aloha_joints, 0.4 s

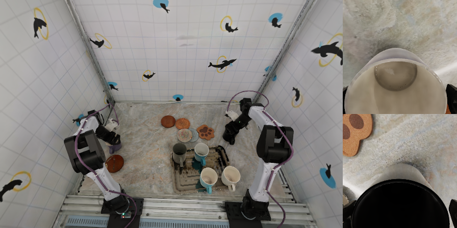R joints -5 119 97 -60 -10 -39, 434 -312 86, 17 16 -97, 57 -82 -4, 95. L joints 26 107 79 -57 12 50, 338 438 79, 17 -14 -97, -40 -91 6, 95. Camera -124 46 864, 66 3 -75, 4 -100 -1
[0.446, 1.865, 1.380, -0.999, 0.201, 0.874, 0.99, -0.083, 2.072, 1.695, -1.045, -0.178, -0.681, 1.00]

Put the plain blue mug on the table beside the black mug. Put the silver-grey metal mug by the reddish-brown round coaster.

[0.253, 1.623, 1.505, -1.310, 0.121, 0.585, 1.00, 0.027, 1.763, 1.623, -1.312, -0.097, -0.371, 1.00]
